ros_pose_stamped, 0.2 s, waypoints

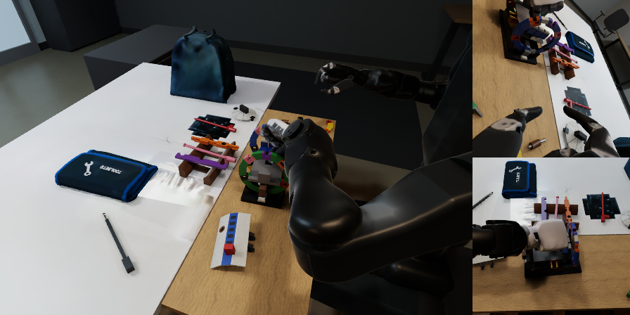R 362 -260 181, 58 68 -45, 71 -16 68, 24, tips 9 92 176, 9 137 189, -6 89 119, -24 94 123, -44 99 121. L 441 32 89, 51 5 -86, 12 -99 1, 14, tips -13 106 175, -12 145 177, 3 103 116, 23 104 115, 41 111 118. Camera 312 608 570, 28 -72 -63, -93 -36 0
right_pose: {position: {x: 0.3620, y: -0.2597, z: 0.1815}, orientation: {x: 0.553, y: 0.647, z: 0.525, w: 0.003}}
right_gripper: {position: 0.0244}
right_thumb: {thumb_x: 0.0092, thumb_y: 0.0923, thumb_z: 0.1759}
right_index: {index_x: 0.0092, index_y: 0.1374, index_z: 0.1885}
right_middle: {middle_x: -0.0058, middle_y: 0.0891, middle_z: 0.1187}
right_ring: {ring_x: -0.0241, ring_y: 0.0941, ring_z: 0.1234}
right_little: {little_x: -0.0438, little_y: 0.0986, little_z: 0.1214}
left_pose: {position: {x: 0.4411, y: 0.0320, z: 0.0890}, orientation: {x: -0.962, y: -0.058, z: -0.268, w: 0.009}}
left_gripper: {position: 0.0140}
left_thumb: {thumb_x: -0.0132, thumb_y: 0.1056, thumb_z: 0.1746}
left_index: {index_x: -0.0121, index_y: 0.1448, index_z: 0.1775}
left_middle: {middle_x: 0.0034, middle_y: 0.1034, middle_z: 0.1162}
left_ring: {ring_x: 0.0226, ring_y: 0.1038, ring_z: 0.1153}
left_little: {little_x: 0.0406, little_y: 0.1115, little_z: 0.1178}

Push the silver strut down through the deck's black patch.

right_pose: {position: {x: 0.3621, y: -0.2599, z: 0.1813}, orientation: {x: 0.553, y: 0.647, z: 0.525, w: 0.003}}
right_gripper: {position: 0.0283}
right_thumb: {thumb_x: 0.0093, thumb_y: 0.0928, thumb_z: 0.1758}
right_index: {index_x: 0.0092, index_y: 0.1372, index_z: 0.1885}
right_ring: {ring_x: -0.0241, ring_y: 0.0941, ring_z: 0.1233}
left_pose: {position: {x: 0.4411, y: 0.0320, z: 0.0890}, orientation: {x: -0.962, y: -0.058, z: -0.266, w: 0.009}}
left_gripper: {position: 0.0000}
left_thumb: {thumb_x: -0.0132, thumb_y: 0.1052, thumb_z: 0.1747}
